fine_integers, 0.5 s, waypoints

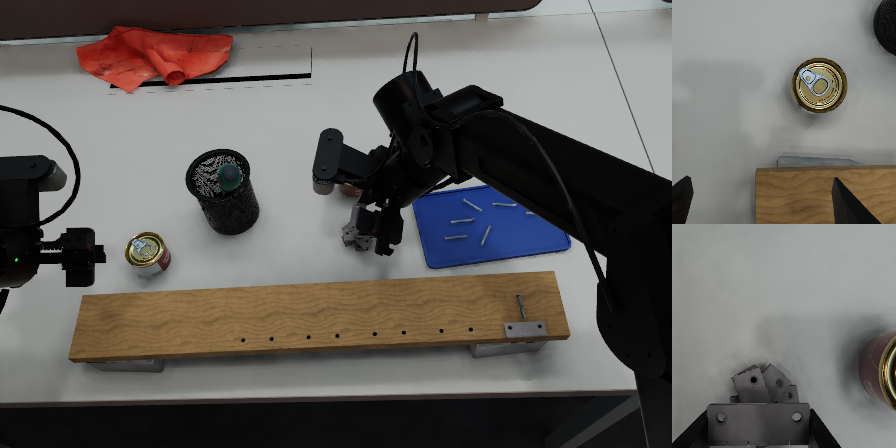R 403 11 56, 7 50 -86, 99 -14 0, 46. L 292 352 143, 48 0 -88, 1 -100 1, 66. Camera -3 -10 691, 53 7 -85, 3 -100 -7
40268,1057,5554,-20662,-18025,-5634,4586,29203,35190,14268,30418,205,7760,6581

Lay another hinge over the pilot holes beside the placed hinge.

38907,221,8310,-22641,-16029,-5960,4088,29184,35166,14239,30420,206,7752,6646
